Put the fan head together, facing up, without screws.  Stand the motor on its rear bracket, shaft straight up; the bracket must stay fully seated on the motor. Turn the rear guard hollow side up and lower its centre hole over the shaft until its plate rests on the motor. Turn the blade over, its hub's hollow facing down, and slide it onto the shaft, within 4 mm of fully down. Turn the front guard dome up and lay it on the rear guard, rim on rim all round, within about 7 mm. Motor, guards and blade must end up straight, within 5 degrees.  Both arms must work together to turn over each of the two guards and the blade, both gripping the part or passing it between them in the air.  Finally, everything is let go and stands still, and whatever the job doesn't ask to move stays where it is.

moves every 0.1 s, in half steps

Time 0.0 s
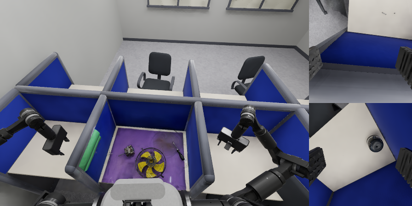C548 R615714350501600499423502564080e677690320 L364711348499600504496496600080e308633282

R504492498502504501500e505498494
R516472490506510505500e515494479
R531446482515520513500e527490455
R543422470522532521500e538492433
R553408455527540527500e542500415
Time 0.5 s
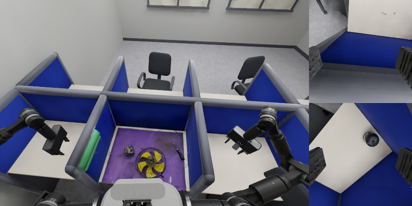C548 R621701345489599511439484578080e682690310 L364711348499600504496496600080e308633282

R557402438532542534500e541516401
R555406421537544543500e536538394
R553418408539542550500e523566397
R547434396539538556500e508590413
R537456393541534560500e491610433
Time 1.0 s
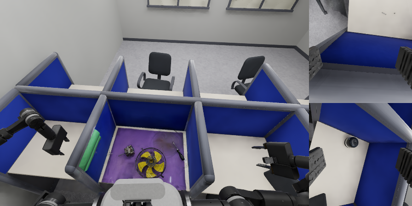C548 R634680321459576550489441580080e688705287 L364711348499600504496496600080e308633282

R526480397540526562500e473622457
R513498407537518562500e459626487
R502512419537512559500e446618512
R494522432533506554500e439606533
R488528449527502546500e439586545
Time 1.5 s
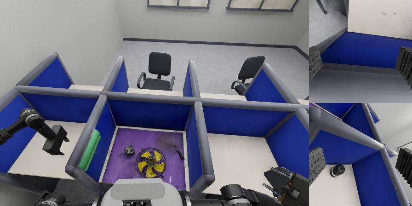C548 R635681299437528572535427559080e677734286 L364711348499600504496496600080e308633282

R488528464523500535500e443566546
R488522477518498525500e455546538
R492514488510498516500e473526527
R498506496503500505500e490508509
hold
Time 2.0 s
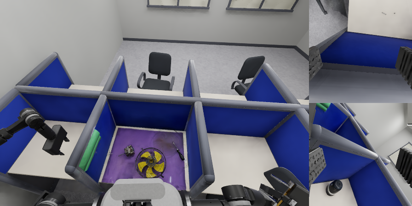C548 R633684294432508573547429552080e668743293 L364711348499600504496496600080e308633282

hold
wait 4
R500500500503502500500e500498503
R501492496510504500500e504490511
R502484488518508500500e506480521
R504476483530512499500e509470530
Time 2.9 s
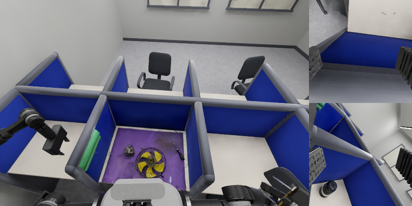C548 R633682293436501577550424542080e669740296 L364711348499600504496496600080e308633282

R506470477540516502500e511460540
R506468468549518504500e511450546
R504468461557520503500e514440548
R504472454563522506500e516432547
R502478447570524509500e515424544
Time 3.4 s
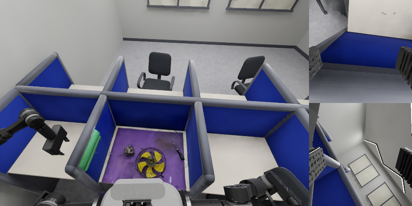C548 R634675283452459577556418491080e672726307 L364711348499600504496496600080e308633282

R498486443576524511500e516416540
R496496442582524514500e516410534
R495508444588522516500e517406527
R492520450590520517500e516406518
R489530457593520520500e515408507
